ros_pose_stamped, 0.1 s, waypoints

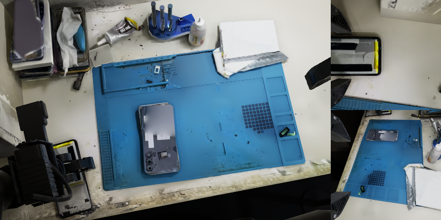R 340 -291 206, -3 50 -87, 5 -87 -50, 89. L 307 217 1, 16 2 -99, 11 -99 0, 84. Camera 151 29 852, 28 -5 -96, -19 -98 0
right_pose: {position: {x: 0.3396, y: -0.2912, z: 0.2055}, orientation: {x: -0.966, y: -0.028, z: 0.007, w: 0.257}}
right_gripper: {position: 0.0888}
left_pose: {position: {x: 0.3071, y: 0.2168, z: 0.0011}, orientation: {x: -0.995, y: -0.052, z: -0.079, w: 0.006}}
left_gripper: {position: 0.0838}

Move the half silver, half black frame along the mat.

right_pose: {position: {x: 0.3393, y: -0.2910, z: 0.2049}, orientation: {x: -0.966, y: -0.028, z: 0.007, w: 0.258}}
left_pose: {position: {x: 0.3078, y: 0.2154, z: 0.0024}, orientation: {x: -0.996, y: -0.053, z: -0.077, w: 0.005}}
left_gripper: {position: 0.0661}
